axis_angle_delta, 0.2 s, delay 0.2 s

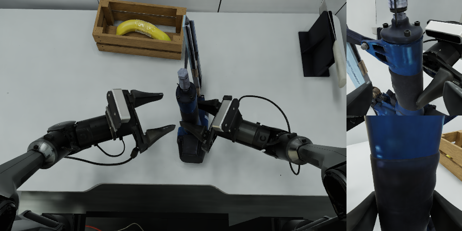R 281 -27 157, 38 89 -25, 91 -40 -6, 53. L 265 38 218, 35 -92 -19, -92 -37 10, 77. Camera 35 17 920, 30 0 -95, 2 -100 1

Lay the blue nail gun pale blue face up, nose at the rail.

right position: -0.6 -1.8 0.4; rotation: -0.46 -0.73 0.50 3.7; gripper: 1.3
left position: 1.7 -6.8 -1.8; rotation: 0.15 0.19 -0.97 8.7; gripper: 7.8
